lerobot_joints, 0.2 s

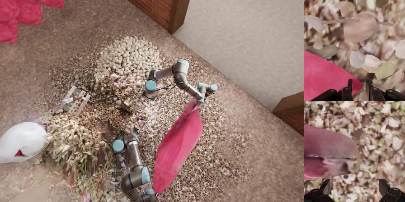R joints -78 -52 96 -133 -90 11, -601 -609 104, 0 0 -100, 2 -100 0, 88. L joints -131 -44 97 -143 -90 -221, -570 673 21, 0 1 -100, 1 100 1, 28. Camera -276 161 1927, 12 -23 -97, -89 -46 0
{"right_j1.pos": -78.4, "right_j2.pos": -52.5, "right_j3.pos": 96.1, "right_j4.pos": -133.3, "right_j5.pos": -90.1, "right_j6.pos": 10.7, "right_grip.pos": 100, "left_j1.pos": -131.2, "left_j2.pos": -44.1, "left_j3.pos": 97.2, "left_j4.pos": -143.2, "left_j5.pos": -90.0, "left_j6.pos": -220.8, "left_grip.pos": 31}

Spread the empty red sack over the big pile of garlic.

{"right_j1.pos": -78.4, "right_j2.pos": -52.5, "right_j3.pos": 96.1, "right_j4.pos": -133.3, "right_j5.pos": -90.1, "right_j6.pos": 10.7, "right_grip.pos": 100, "left_j1.pos": -131.2, "left_j2.pos": -43.7, "left_j3.pos": 97.2, "left_j4.pos": -143.6, "left_j5.pos": -90.0, "left_j6.pos": -220.8, "left_grip.pos": 32}
